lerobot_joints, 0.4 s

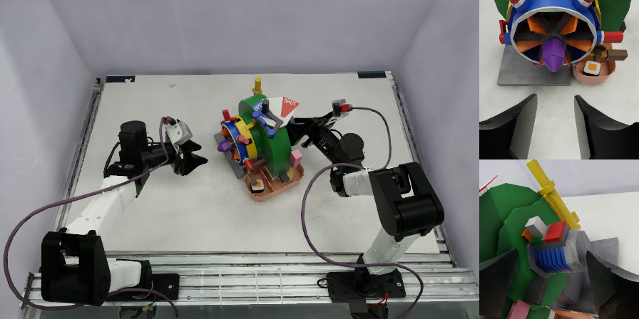R joints 12 99 36 73 -26 37, 416 -118 193, 78 61 15, 59 -62 -53, 79. L joints -6 73 45 0 55 24, 320 140 189, 42 -87 -27, -90 -44 0, 43. Camera -165 18 971, 51 2 -86, -1 -100 -2
{"right_j1.pos": 11.5, "right_j2.pos": 99.3, "right_j3.pos": 35.8, "right_j4.pos": 73.4, "right_j5.pos": -26.0, "right_j6.pos": 37.1, "right_grip.pos": 96, "left_j1.pos": -6.4, "left_j2.pos": 73.3, "left_j3.pos": 44.9, "left_j4.pos": 0.3, "left_j5.pos": 55.0, "left_j6.pos": 23.8, "left_grip.pos": 52}

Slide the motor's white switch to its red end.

{"right_j1.pos": 11.5, "right_j2.pos": 99.7, "right_j3.pos": 37.5, "right_j4.pos": 73.6, "right_j5.pos": -24.1, "right_j6.pos": 34.7, "right_grip.pos": 97, "left_j1.pos": -6.4, "left_j2.pos": 73.3, "left_j3.pos": 44.9, "left_j4.pos": 0.3, "left_j5.pos": 55.0, "left_j6.pos": 23.8, "left_grip.pos": 52}
